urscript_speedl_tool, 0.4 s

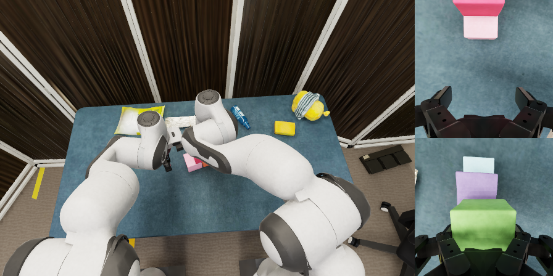R -17 936 451, -3 100 -2, 39 -1 -92, 66. L -192 955 392, -1 100 0, 35 0 -94, 85. Camera 1129, -2 89 46, 100 2 0

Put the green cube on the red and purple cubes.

speedl(in_tool([-0.001, 0.001, 0.002, 0.00, 0.00, 0.00]), a=5) # right
rq_move(96) # right
speedl(in_tool([0.000, 0.000, 0.000, 0.00, 0.00, 0.00]), a=5) # left
rq_move(0) # left
